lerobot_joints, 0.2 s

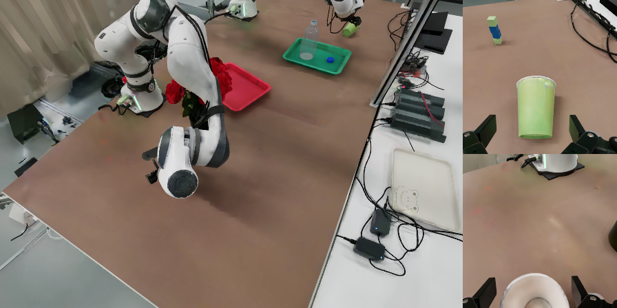R joints 5 60 -57 -87 29 78 149, 380 -834 97, -62 34 -70, 49 87 0, 88. L joints -42 45 34 -99 34 133 -116, 687 546 88, 19 72 -66, 97 -25 0, 88. Camera 856 -1151 856, -32 51 -80, 87 50 -2
{"right_j1.pos": 5.1, "right_j2.pos": 59.6, "right_j3.pos": -56.9, "right_j4.pos": -86.7, "right_j5.pos": 29.1, "right_j6.pos": 77.5, "right_j7.pos": 149.4, "right_grip.pos": 100, "left_j1.pos": -42.5, "left_j2.pos": 45.4, "left_j3.pos": 34.2, "left_j4.pos": -98.8, "left_j5.pos": 34.5, "left_j6.pos": 132.7, "left_j7.pos": -116.4, "left_grip.pos": 100}

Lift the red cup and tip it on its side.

{"right_j1.pos": 5.1, "right_j2.pos": 59.7, "right_j3.pos": -56.9, "right_j4.pos": -86.6, "right_j5.pos": 29.1, "right_j6.pos": 77.6, "right_j7.pos": 149.4, "right_grip.pos": 99, "left_j1.pos": -42.5, "left_j2.pos": 45.4, "left_j3.pos": 34.2, "left_j4.pos": -98.8, "left_j5.pos": 34.5, "left_j6.pos": 132.7, "left_j7.pos": -116.4, "left_grip.pos": 100}
